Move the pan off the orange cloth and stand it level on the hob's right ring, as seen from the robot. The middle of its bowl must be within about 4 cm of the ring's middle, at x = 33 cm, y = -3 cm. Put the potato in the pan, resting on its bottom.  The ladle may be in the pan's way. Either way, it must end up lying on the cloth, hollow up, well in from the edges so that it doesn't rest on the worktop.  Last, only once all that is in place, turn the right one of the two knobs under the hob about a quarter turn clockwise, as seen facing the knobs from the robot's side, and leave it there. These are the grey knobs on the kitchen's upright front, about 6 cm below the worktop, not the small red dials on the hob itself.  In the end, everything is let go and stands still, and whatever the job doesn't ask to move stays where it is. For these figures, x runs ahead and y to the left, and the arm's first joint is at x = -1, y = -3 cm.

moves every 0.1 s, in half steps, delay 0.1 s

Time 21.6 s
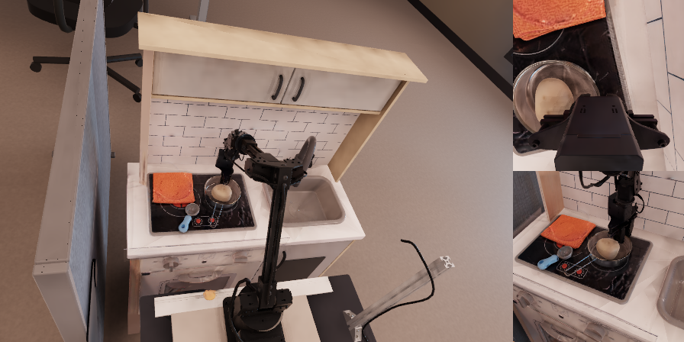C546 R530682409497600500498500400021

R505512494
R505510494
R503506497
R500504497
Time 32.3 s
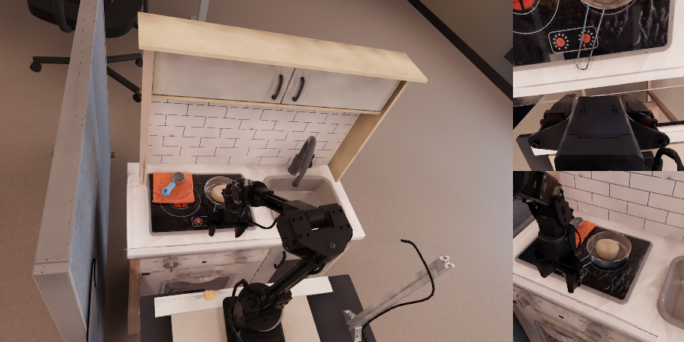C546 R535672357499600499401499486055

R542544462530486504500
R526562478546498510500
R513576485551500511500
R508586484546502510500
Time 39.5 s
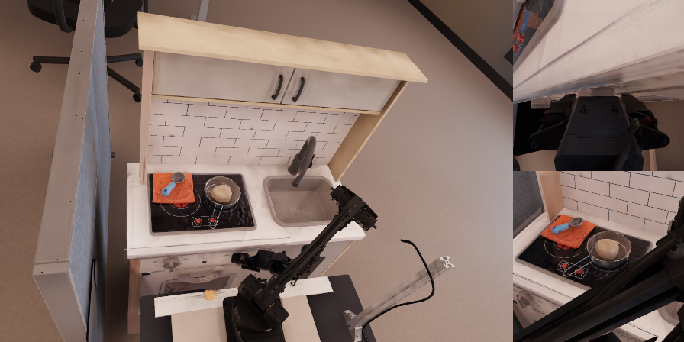C546 R548705359424556533437424485055

R543476489485480524500
R545480490485486521500
R528490495491492511500
R514498499
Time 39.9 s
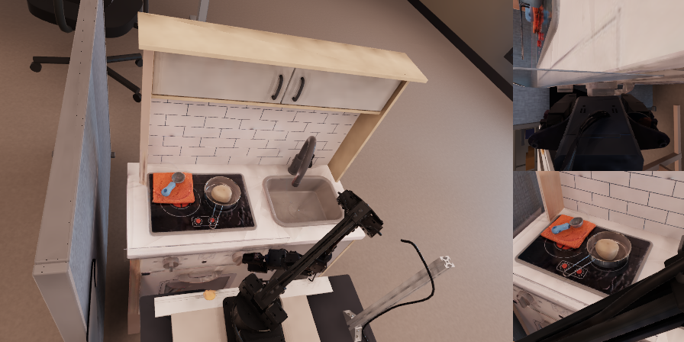C546 R553701357412544518453412489055

R507500498
R506500499
R506498499
R504498498
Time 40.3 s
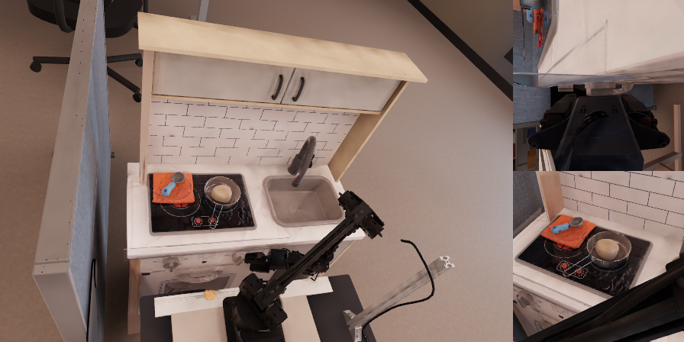C546 R554701357412544517454412489055

hold
hold
hold
hold
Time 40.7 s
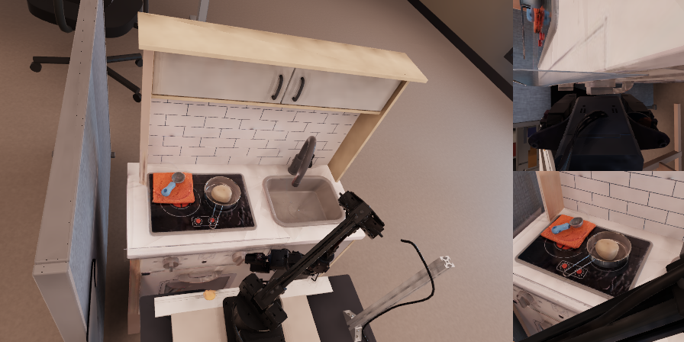C546 R554701356412544517454412489055

hold
hold
hold
hold
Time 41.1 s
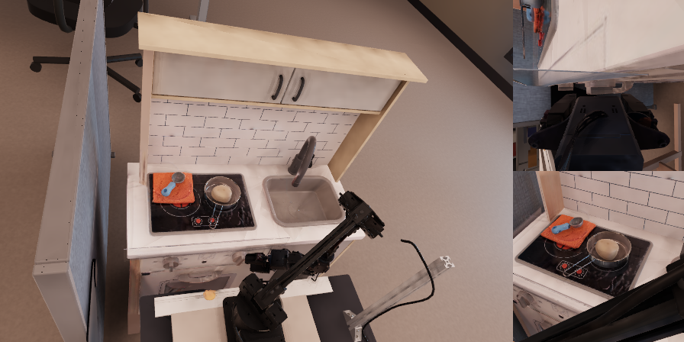C546 R554701356412544517454412489055

hold
hold
hold
hold
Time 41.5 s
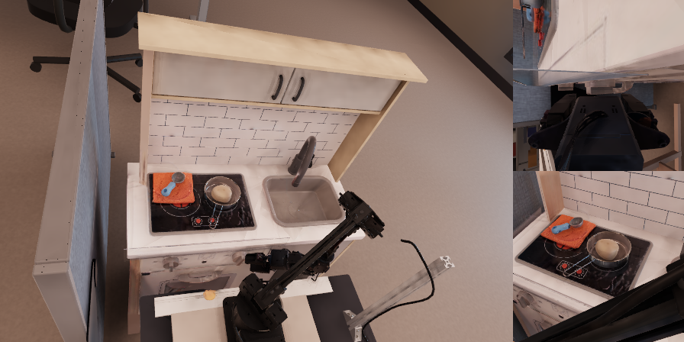C546 R554701356412544517454412489055

hold
hold
hold
hold
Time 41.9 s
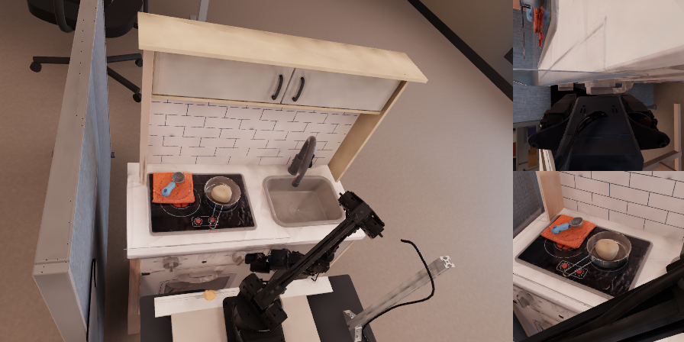C546 R554701356412544517454412489055

done
